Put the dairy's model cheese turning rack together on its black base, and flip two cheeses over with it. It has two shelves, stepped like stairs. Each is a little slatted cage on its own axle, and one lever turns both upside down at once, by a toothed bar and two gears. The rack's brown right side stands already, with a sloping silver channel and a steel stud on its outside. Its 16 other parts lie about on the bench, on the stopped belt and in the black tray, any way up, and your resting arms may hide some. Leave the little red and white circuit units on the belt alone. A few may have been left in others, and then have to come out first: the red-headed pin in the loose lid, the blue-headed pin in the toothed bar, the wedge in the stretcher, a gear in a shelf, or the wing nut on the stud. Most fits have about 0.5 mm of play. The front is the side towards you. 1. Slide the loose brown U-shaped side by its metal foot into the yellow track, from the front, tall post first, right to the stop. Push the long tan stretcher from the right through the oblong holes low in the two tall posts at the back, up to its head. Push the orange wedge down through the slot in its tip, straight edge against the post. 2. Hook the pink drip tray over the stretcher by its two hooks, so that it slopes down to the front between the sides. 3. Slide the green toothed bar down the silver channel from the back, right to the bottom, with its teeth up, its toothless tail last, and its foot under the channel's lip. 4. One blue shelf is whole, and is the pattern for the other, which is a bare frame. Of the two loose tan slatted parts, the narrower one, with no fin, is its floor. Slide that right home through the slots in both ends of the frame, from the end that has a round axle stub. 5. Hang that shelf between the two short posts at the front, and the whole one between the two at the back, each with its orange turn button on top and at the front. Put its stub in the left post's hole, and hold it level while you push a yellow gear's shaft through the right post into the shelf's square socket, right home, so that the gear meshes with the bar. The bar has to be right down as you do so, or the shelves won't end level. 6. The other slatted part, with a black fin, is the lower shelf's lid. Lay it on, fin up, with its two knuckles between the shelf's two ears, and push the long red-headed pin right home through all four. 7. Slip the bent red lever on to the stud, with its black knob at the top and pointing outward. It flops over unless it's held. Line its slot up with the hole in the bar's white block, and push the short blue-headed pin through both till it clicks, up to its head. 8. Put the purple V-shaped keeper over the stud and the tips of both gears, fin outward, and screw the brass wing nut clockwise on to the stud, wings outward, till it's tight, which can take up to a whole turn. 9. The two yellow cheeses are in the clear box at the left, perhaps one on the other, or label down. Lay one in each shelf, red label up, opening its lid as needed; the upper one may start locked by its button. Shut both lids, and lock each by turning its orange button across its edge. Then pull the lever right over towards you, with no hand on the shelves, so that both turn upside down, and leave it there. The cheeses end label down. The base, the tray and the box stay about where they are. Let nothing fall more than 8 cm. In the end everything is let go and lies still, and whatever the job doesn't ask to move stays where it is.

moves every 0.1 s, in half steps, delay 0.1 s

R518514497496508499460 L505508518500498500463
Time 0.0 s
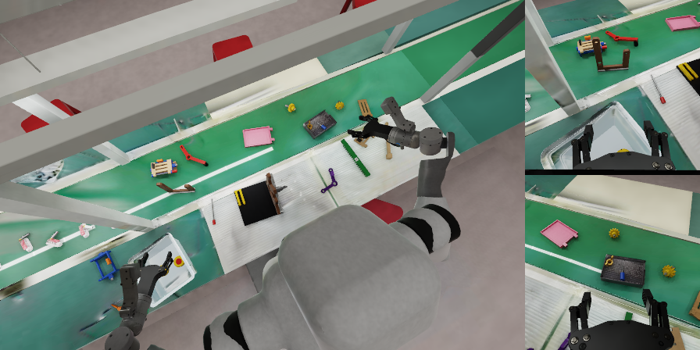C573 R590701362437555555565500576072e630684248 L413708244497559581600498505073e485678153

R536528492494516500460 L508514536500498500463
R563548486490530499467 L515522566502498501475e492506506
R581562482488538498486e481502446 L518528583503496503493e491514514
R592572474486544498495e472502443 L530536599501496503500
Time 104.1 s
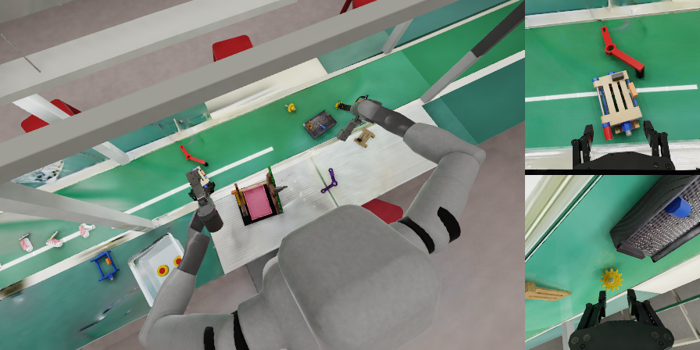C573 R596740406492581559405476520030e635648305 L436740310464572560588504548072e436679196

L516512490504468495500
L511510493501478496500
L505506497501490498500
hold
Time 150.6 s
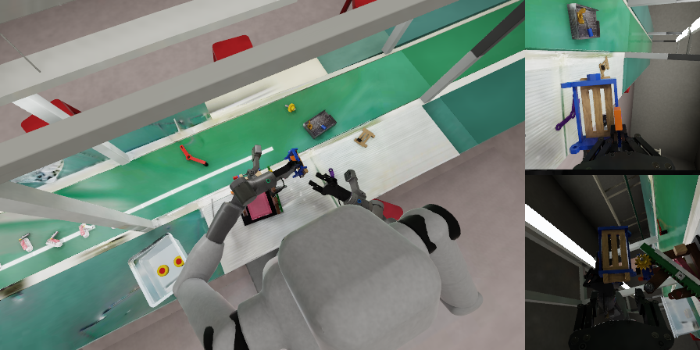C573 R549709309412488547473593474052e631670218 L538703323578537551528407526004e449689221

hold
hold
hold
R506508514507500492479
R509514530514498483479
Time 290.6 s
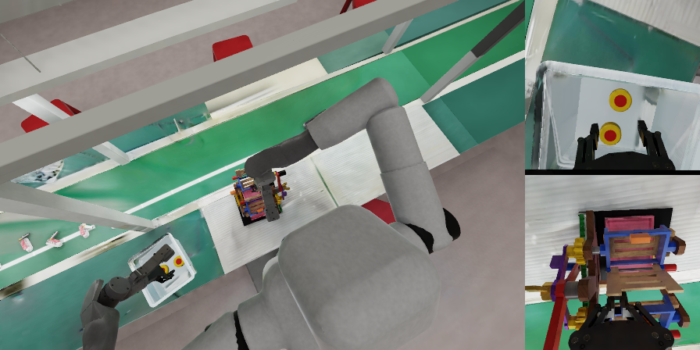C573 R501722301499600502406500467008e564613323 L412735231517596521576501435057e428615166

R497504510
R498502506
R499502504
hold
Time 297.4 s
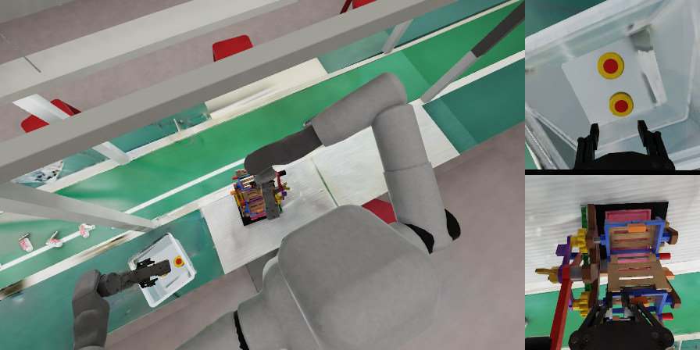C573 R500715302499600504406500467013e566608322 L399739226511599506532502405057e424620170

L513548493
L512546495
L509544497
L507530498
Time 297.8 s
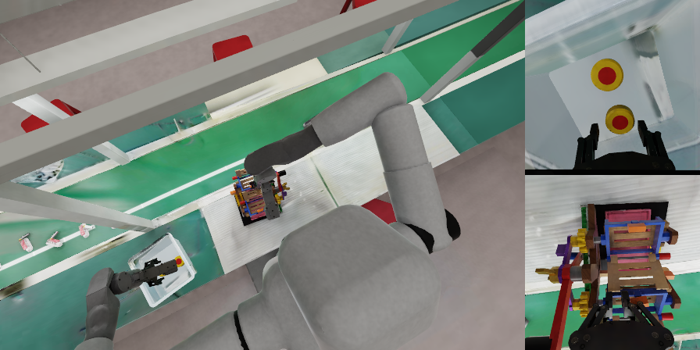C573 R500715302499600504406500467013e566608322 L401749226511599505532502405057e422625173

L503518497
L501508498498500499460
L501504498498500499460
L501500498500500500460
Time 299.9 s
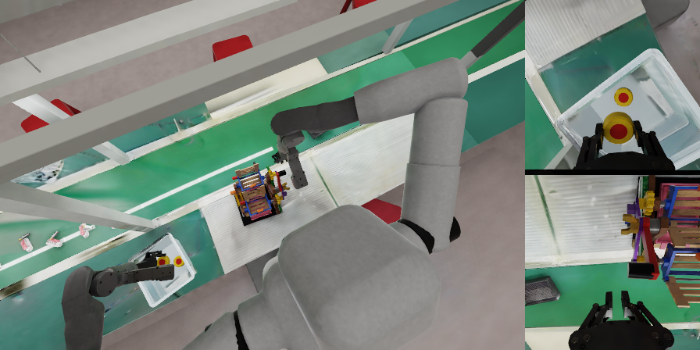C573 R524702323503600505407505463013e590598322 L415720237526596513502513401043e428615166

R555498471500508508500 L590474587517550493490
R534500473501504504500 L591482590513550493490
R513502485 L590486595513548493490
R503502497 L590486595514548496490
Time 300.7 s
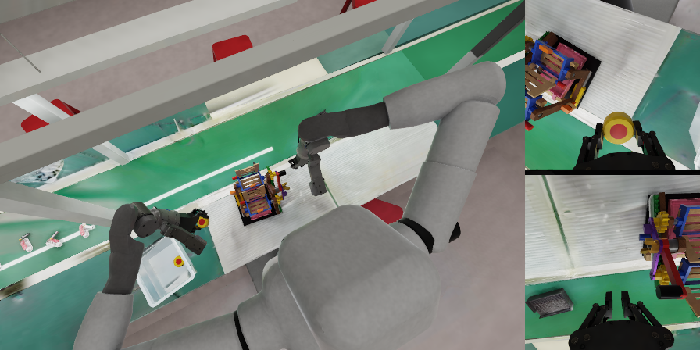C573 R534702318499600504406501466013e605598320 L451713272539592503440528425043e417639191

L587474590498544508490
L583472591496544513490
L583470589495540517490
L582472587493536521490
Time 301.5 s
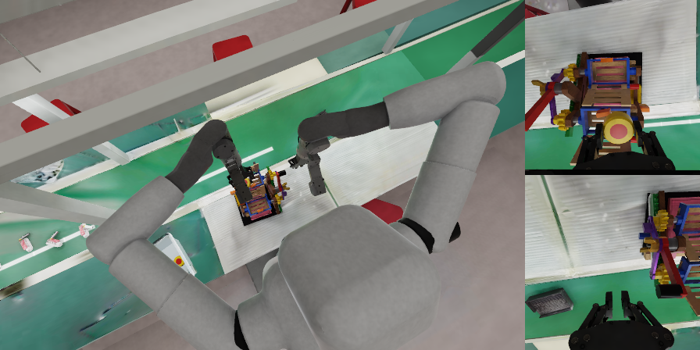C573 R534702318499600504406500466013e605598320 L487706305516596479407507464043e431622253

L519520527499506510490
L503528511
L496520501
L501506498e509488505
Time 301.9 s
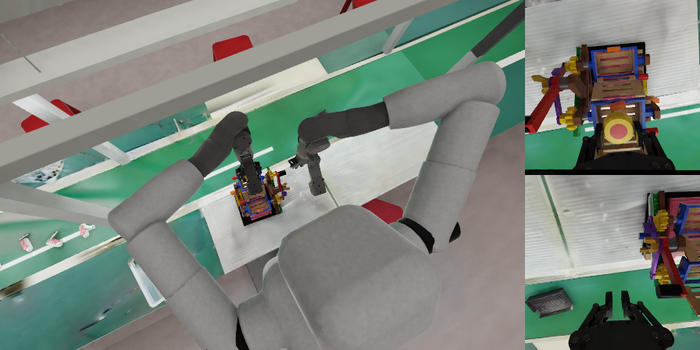C573 R534702318499600504406500466013e605598320 L491710310509597477405501468043e441619262

Le509484505
L497498503
hold
hold
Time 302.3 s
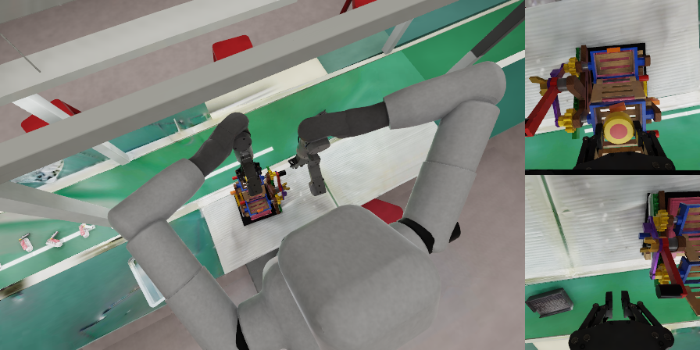C573 R534702318499600504406500466013e605598320 L491710309509597477405501468043e442617262

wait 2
L499500502
L497502503
L495502503501498503490e513472504
Le513472504
L494498500
hold
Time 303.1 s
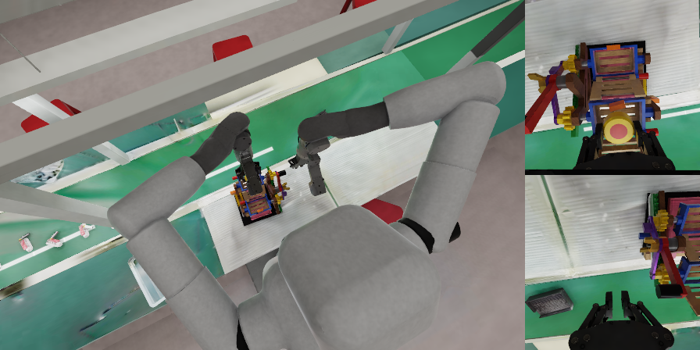C573 R534702318499600504406500466013e605598320 L490711310508597478406501467043e443614263

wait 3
L500510500
L500520500
L501524498
L500524500e520486510
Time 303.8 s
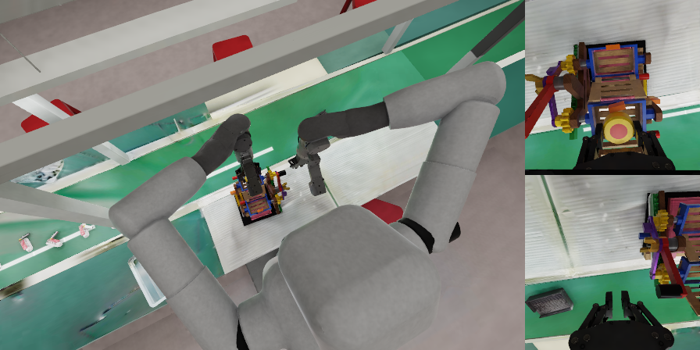C573 R534702318499600504406500466013e605598320 L490713310508597478406500467043e444615263

L500526500e524482512
L494522500
L496522499
L501524496
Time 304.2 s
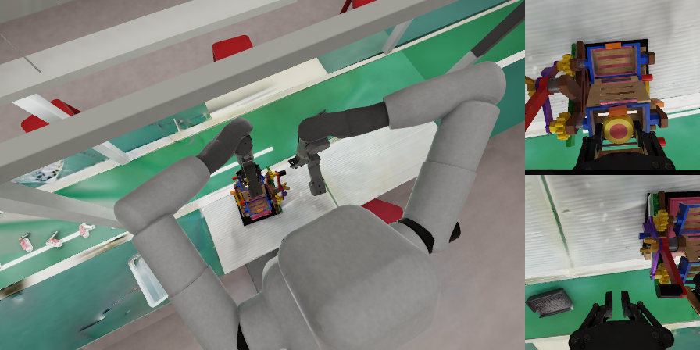C573 R534702318499600504406500466013e605598320 L491718310508597478406500467043e447613265

L499516496
L499506497
hold
hold
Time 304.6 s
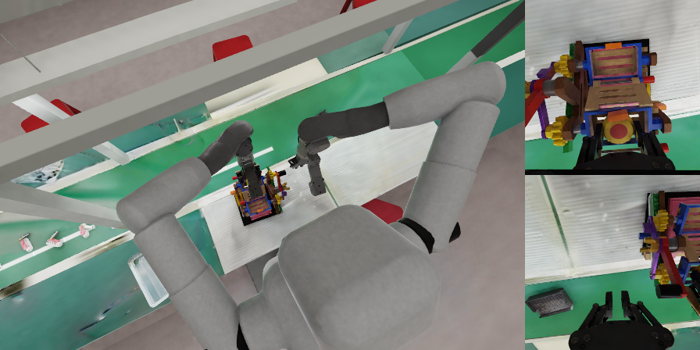C573 R534702318499600504406500466013e605598320 L491720309508597478406500467043e447615265

L500504500
L500508500
L500506500
L500506500
L500508500
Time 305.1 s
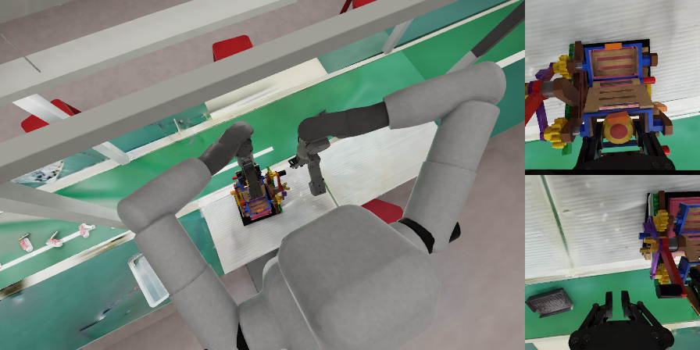C573 R534702318499600504406500466013e605598320 L491721309508597478406500467043e447615265

L500508500
L500500500
hold
L500498500
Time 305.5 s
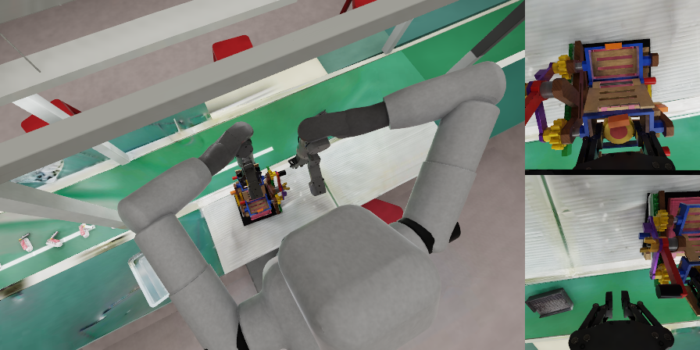C573 R534702318499600504406500466013e605598320 L491721309508597478406500467043e447616266

L500496500
L501498498
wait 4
L498498499500500500514
L498498499500500500507
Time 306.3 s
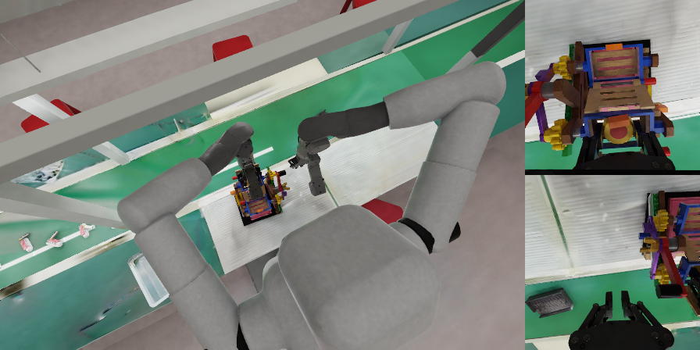C573 R534702318499600504406500466013e605598320 L491721309508597478406500467044e447615265

L500500500500500500505
hold
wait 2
L498480506
L495458509
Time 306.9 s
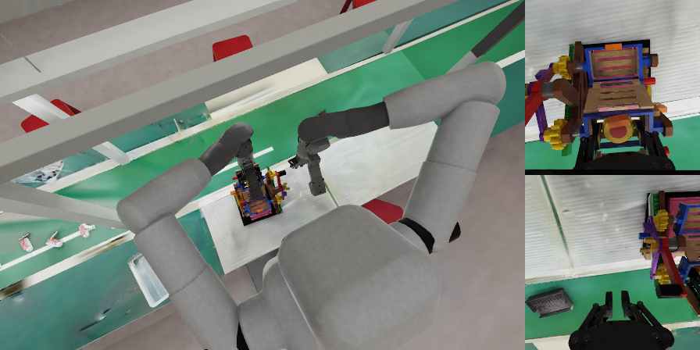C573 R534702318499600504406500466013e605598320 L491721309508597478406500467050e446615265

L486442506503496497507
L478436497504490493507
L449450463506470489505e434454425
L426464435507454483500e401466383
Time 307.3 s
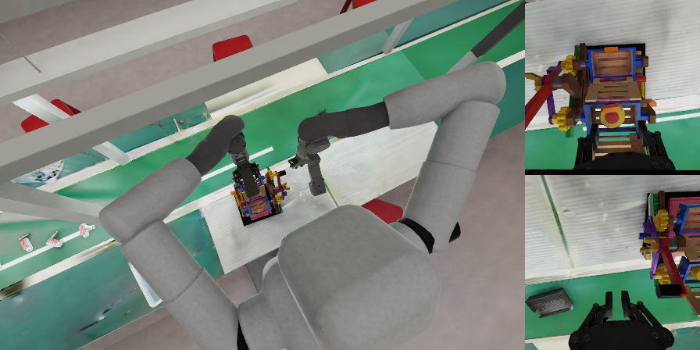C573 R534702318499600504406500466013e605598320 L487710308514597480408505460056e441609258

L405488416505444485500
L404506413504440489500
L404516411501438490500
L406518414501438490500e436568323
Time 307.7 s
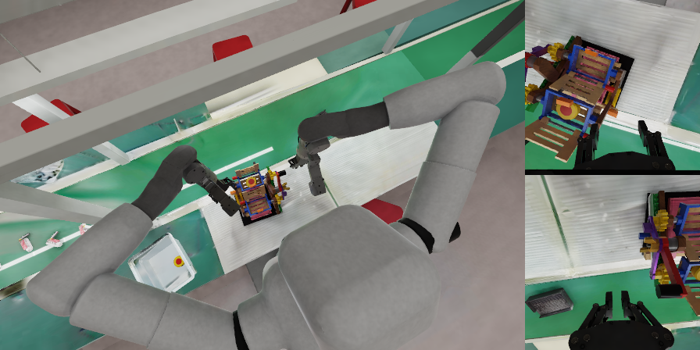C573 R534702318499600504406500466013e605598320 L468708292528596493433514427057e422608230

L407518414500436492500e458588315
L414518414501436490500
L414516414502436492500
L412516414504434495500
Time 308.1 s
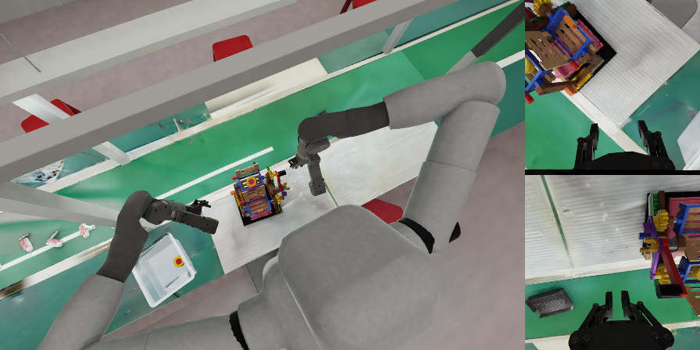C573 R534702318499600504406500466013e605598320 L448712274533594508473517405057e417622194

L412512412503436497500
L413510410503436497500
L413510410501438498500e575524394
L414512408494438498500e563486421
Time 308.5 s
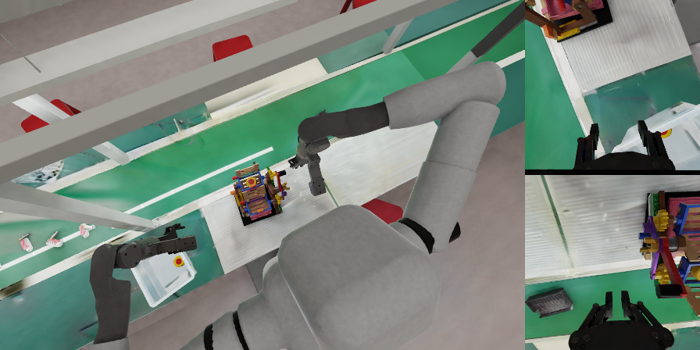C573 R534702318499600504406500466013e605598320 L429715256527593523519519404057e429637164

L421536398482440497500
L433552401477440495500
L459564424479448493500e505470491
L482570444485454495500e495464503
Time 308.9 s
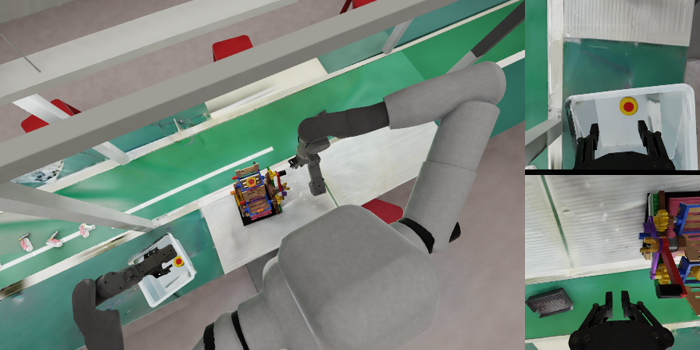C573 R534702318499600504406500466013e605598320 L414722237519595523559508419057e437635154

L494558454486468498500
L500542466490478497500
L500522485496488499500
L500508494
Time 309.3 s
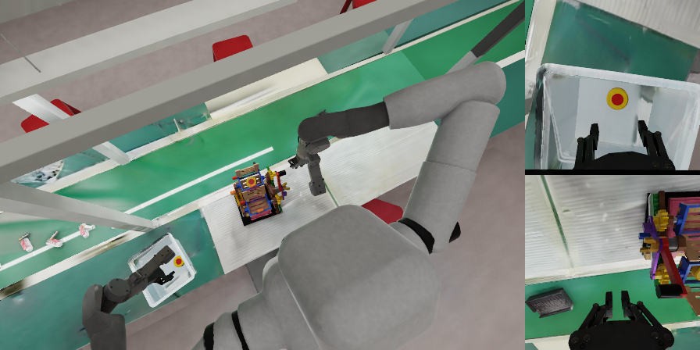C573 R534702318499600504406500466013e605598320 L413732230516597520575501434057e436631154

hold
hold
L501514503
L505526506
L508538507
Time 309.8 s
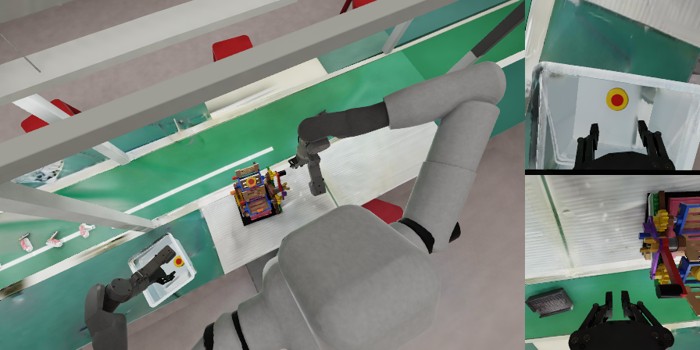C573 R534702318499600504406500466013e605598320 L413734230516597520575501434057e435631155

L510544509
L512548508
L510548509
L510546507e468488542
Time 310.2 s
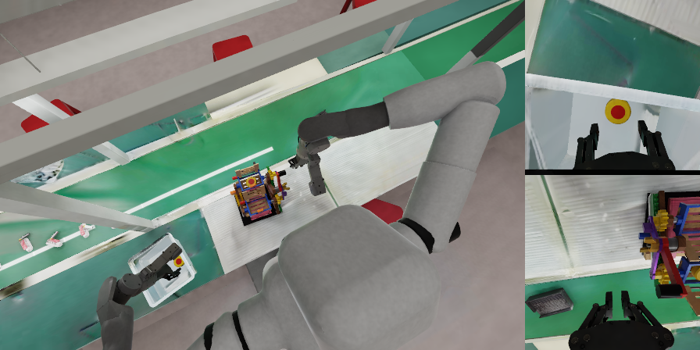C573 R534702318499600504406500466013e605598320 L415743232516597520576501435057e431631160

L508544507e467488544
L507534498
L503520497
L501508498500500500460
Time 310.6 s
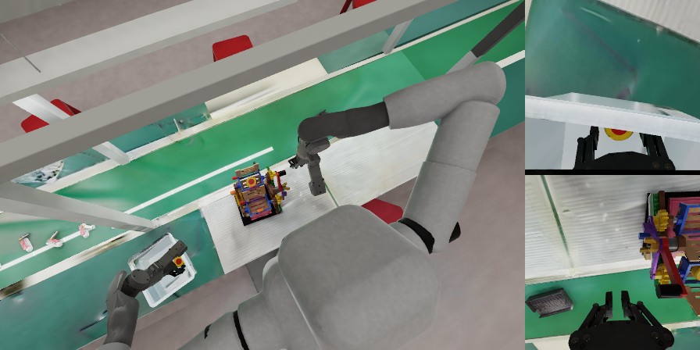C573 R534702318499600504406500466013e605598320 L417751234516597520576501435057e426629167

L498502499500500500460
L498502499500500500460
L499502497500500500460
L499500497500500500460
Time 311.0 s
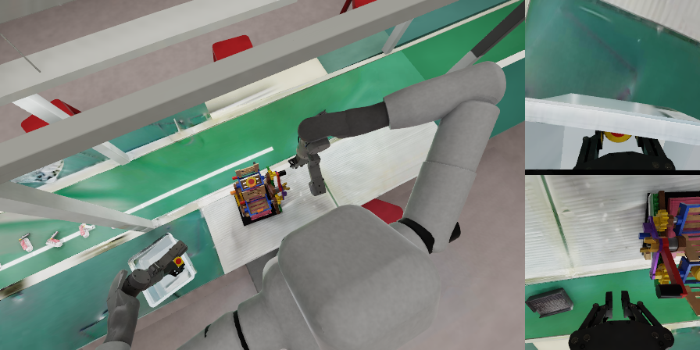C573 R534702318499600504406500466013e605598320 L417751234516597520576501434043e426629167

L499500497500500500460
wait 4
L500480500
L500460500
L491436508506510500490
L481422507510520501490
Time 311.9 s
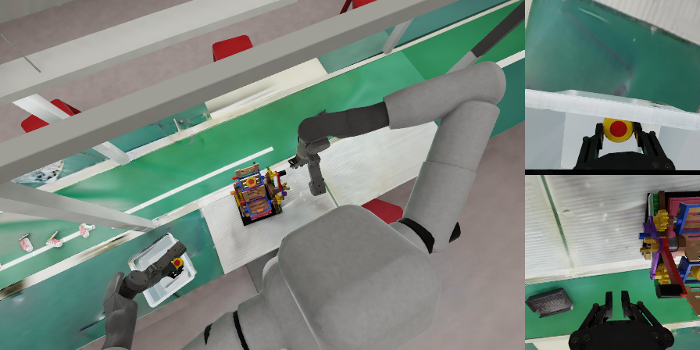C573 R534702318499600504406500466013e605598320 L417746233517597519574500433043e428629163

L470400509516532503490
L465384512520544502490e529482469
L485392533525550506490e516478482
L510408541525554508490
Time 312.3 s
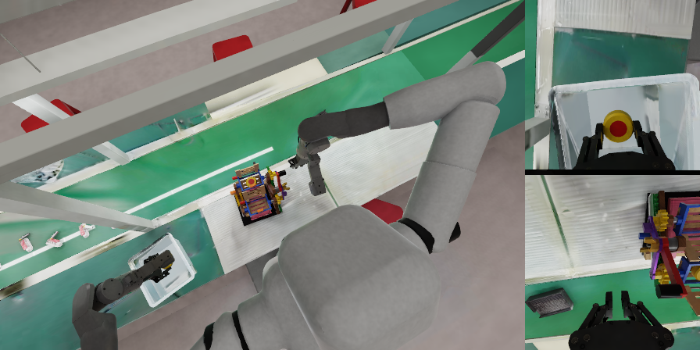C573 R534702318499600504406500466013e605598320 L412725235523594525553510416043e434627156

L557444558520556504490
L583470574516556503490
L604490581508560500490
L607502580504560501490e440502578
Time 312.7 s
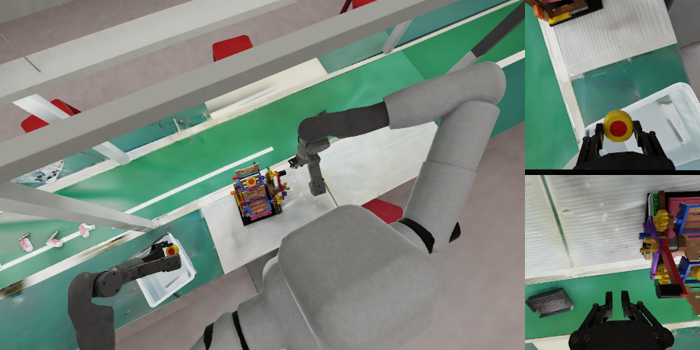C573 R534702318499600504406500466013e605598320 L424716247531592525515522404043e432627160

L612506577498562499490e435510599
L615510568492564500490
L615506568489564501490
L615502568491562501490
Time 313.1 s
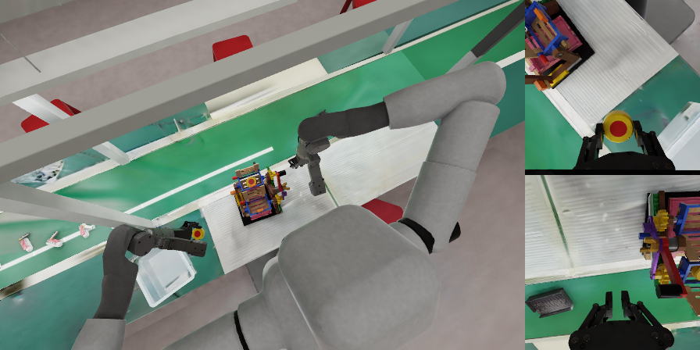C573 R534702318499600504406500466013e605598320 L447717261538592506472518406043e420630180

L612500569493562502490
L612498565491562503490
L614496565492560506490
L616496564492560506490
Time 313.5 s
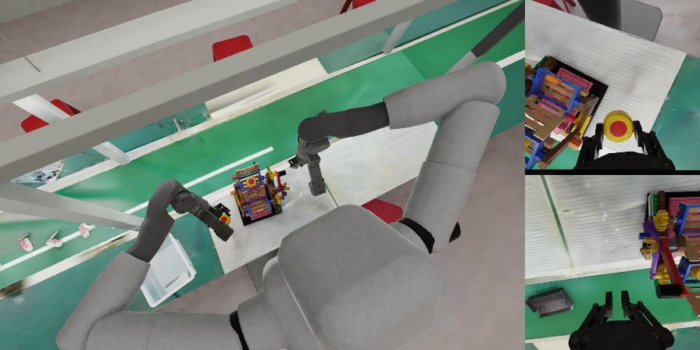C573 R534702318499600504406500466013e605598320 L470718274533593483433510427043e416636213

L607498559493556508490
L600498557494554511490
L580504544495542509490e586458632
L560512536498530508490e579470596
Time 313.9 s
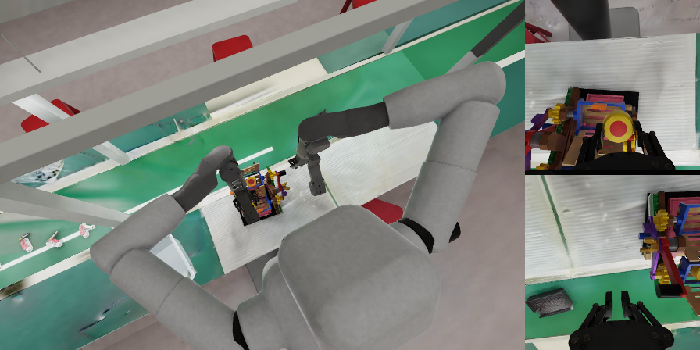C573 R534702318499600504406500466013e605598320 L492717285519592467409504458043e427632248

L527524521498514506490
L510532509
L500522500
L503506497e506488506
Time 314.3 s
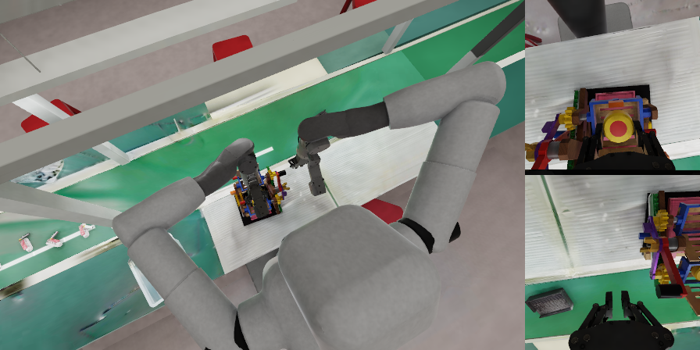C573 R534702318499600504406500466013e605598320 L497722288513593465406500466043e436629259

Le506484506
hold
hold
hold
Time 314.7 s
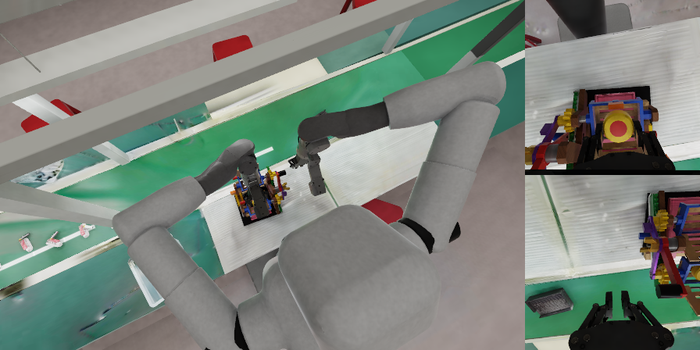C573 R534702318499600504406500466013e605598320 L497723288513593464406500466043e437628259

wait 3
L500508500498500499490
L501516498
L501522498
L501522498499500497490e517478514
L499522497e522470517
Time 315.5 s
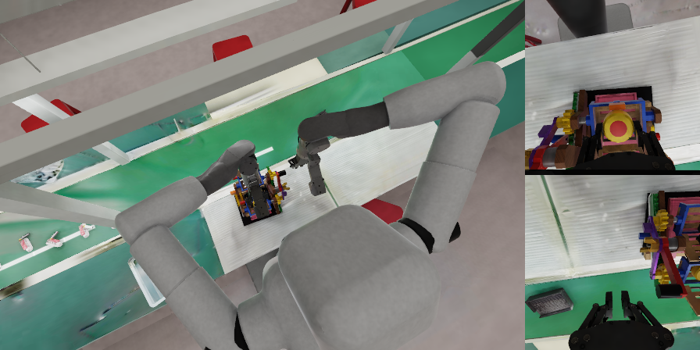C573 R534702318499600504406500466013e605598320 L498725288514592464406501466043e438629260

L489520503
L493520502
L500520500e517490514
L501522496e519486514
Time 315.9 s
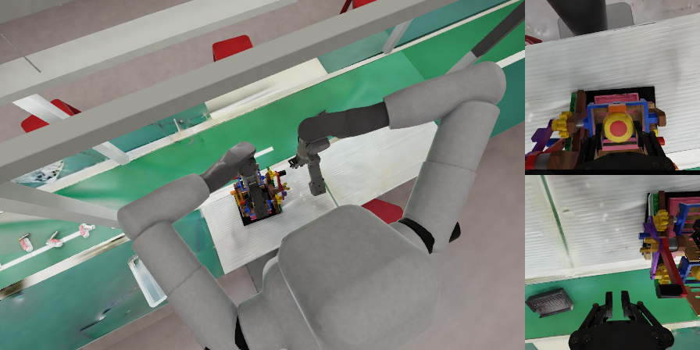C573 R534702318499600504406500466013e605598320 L498729288515592464406502466043e440626262

L495518496
L496512499
L498504499
hold
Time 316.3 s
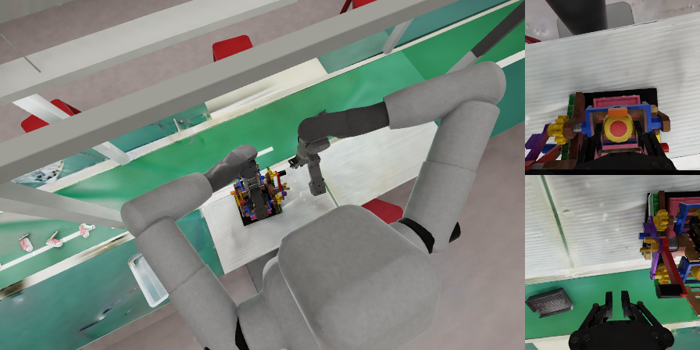C573 R534702318499600504406500466013e605598320 L498732287514592463406501467043e442625264

hold
L500506500
L500508500
L498508499
L498508499
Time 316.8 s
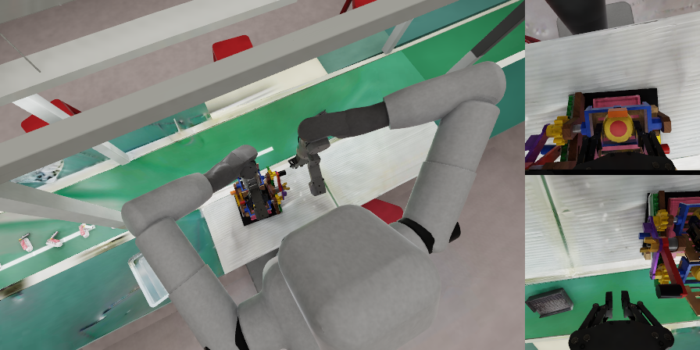C573 R534702318499600504406500466013e605598320 L498733287514592463406501467043e443625264

L500510500e510496507
L500508500e510494507
L500500500
hold
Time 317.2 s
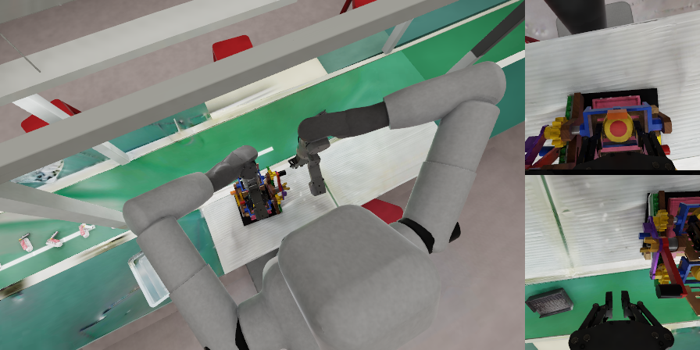C573 R534702318499600504406500466013e605598320 L498734287514592463406501467043e444624265

L500498500
hold
L500500500500500500514
L501500498500500500507
L501500498500500500505
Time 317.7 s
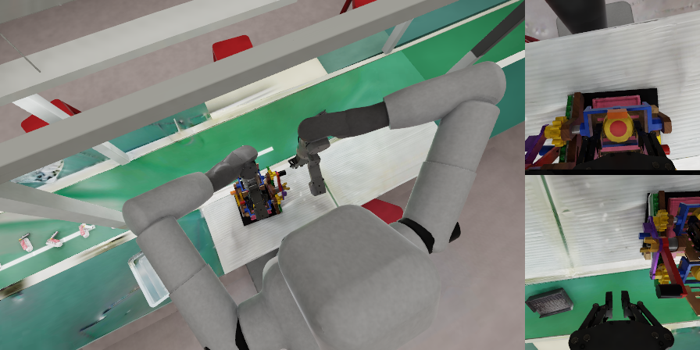C573 R534702318499600504406500466013e605598320 L498733287514592463406501467047e444624265

hold
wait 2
L495482509
L493462517
L488444519505500504476
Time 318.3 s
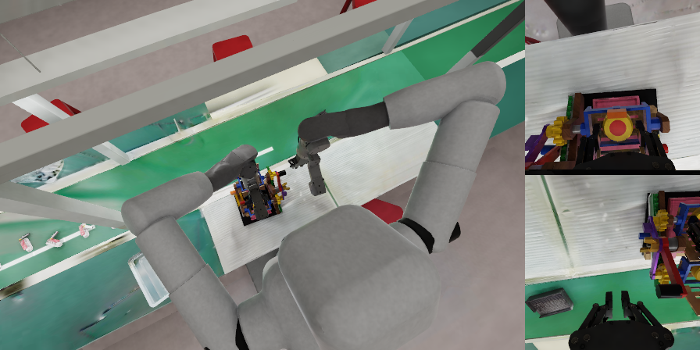C573 R534702318499600504406500466013e605598320 L498731288514592463406501467050e443622264

L486436519511500506476
L474428511527500513485
L462424507542498520500
L463442511543502516500
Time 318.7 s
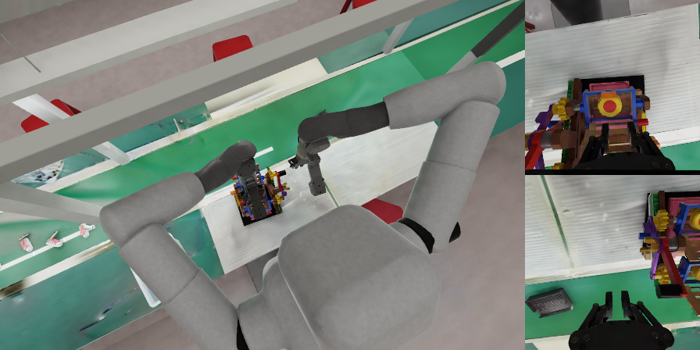C573 R534702318499600504406500466013e605598320 L493718291507597477406499465027e440612259

L464464522540504513500
L469488520529504507500
L478502516520504504500
L487504507510502503500
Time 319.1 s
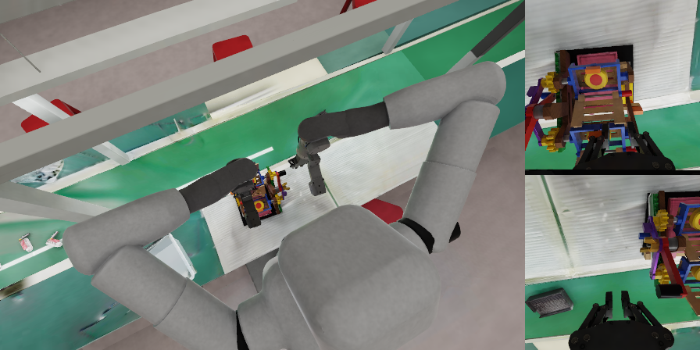C573 R534702318499600504406500466013e605598320 L486712296499600503405500468026e434603249

hold
hold
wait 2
L501510503
L501520503
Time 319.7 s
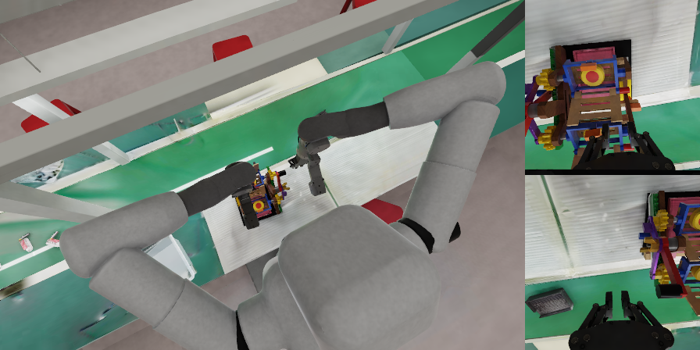C573 R534702318499600504406500466013e605598320 L485713296498600506405500468026e433604249

L500530500
L500534500e493536508
L500526500e490534505
L503516499
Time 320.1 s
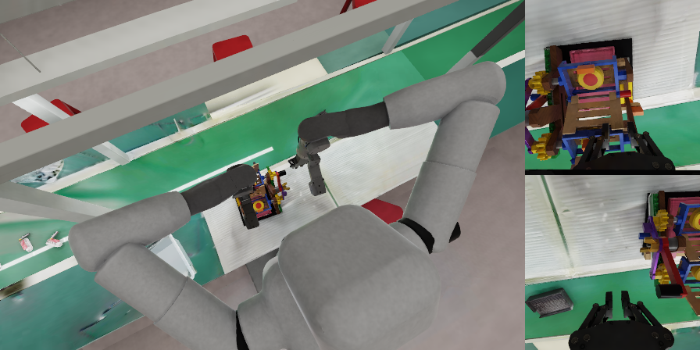C573 R534702318499600504406500466013e605598320 L485718297498600506405500469026e433607250

L499506502501498498495
L499502502500498500495
L499500502500500500495
L500500500500500500495
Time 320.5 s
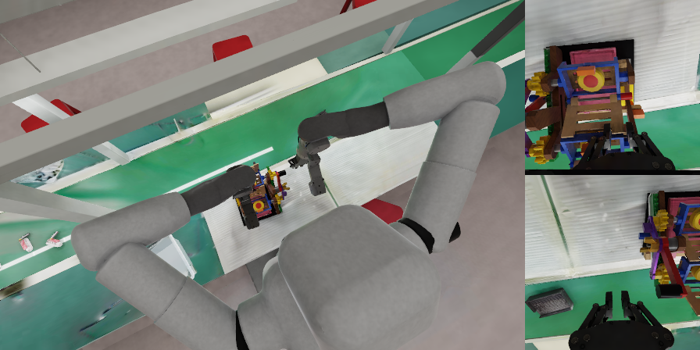C573 R534702318499600504406500466013e605598320 L485719297498600506405500468022e432609250

L500500500500500500495
L502500501500500500495
L502500501500500500495
L500500500500500500495
